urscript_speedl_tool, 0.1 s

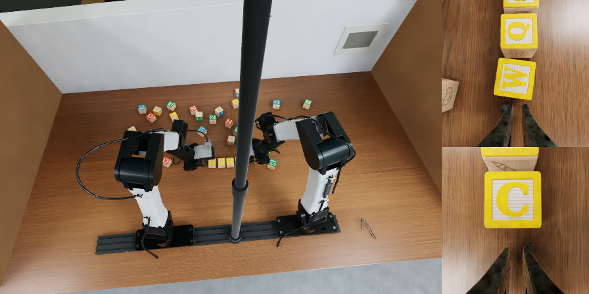R 96 903 465, -50 86 -4, -9 0 100, 10. L -90 899 448, 53 85 5, 9 0 -100, 9. Camera 920, -2 86 51, 100 2 0

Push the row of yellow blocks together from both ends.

speedl(in_tool([0.000, 0.000, 0.000, 0.00, 0.00, 0.00]), a=5) # right
rq_move(233) # right
speedl(in_tool([0.000, 0.000, 0.000, 0.00, 0.00, 0.00]), a=5) # left
rq_move(233) # left
